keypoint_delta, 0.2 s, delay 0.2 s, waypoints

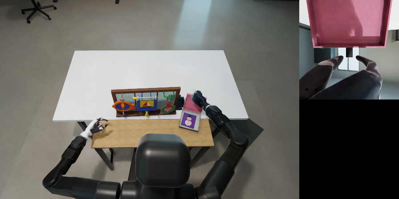R 355 1013 729, 26 37 89, -96 0 28, 26, tips 1 90 168, 1 138 181, -12 97 120, -32 101 120, -51 103 118. L -266 1046 514, 99 1 11, -11 12 99, 26, tips -13 110 155, -14 160 161, 5 116 106, 20 117 104, 41 119 104. Camera 1200, 1 83 56, 100 -1 0

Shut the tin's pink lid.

R502505512506501498494500502t500501500i500499500 L500500500498501505500500495t500501500i500499500m500500500
